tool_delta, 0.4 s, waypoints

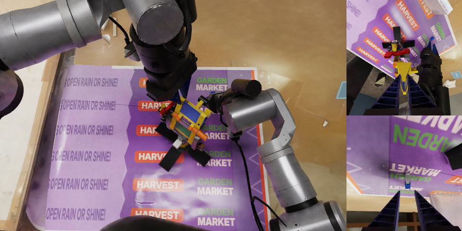R 140 824 365, -11 89 44, -97 -1 -23, 34. L 17 591 258, 16 98 -9, 64 -3 77, 17. Camera 862, 0 94 34, 100 0 0

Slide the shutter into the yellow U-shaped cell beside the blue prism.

R496502528500500500501 L500500500500500500483
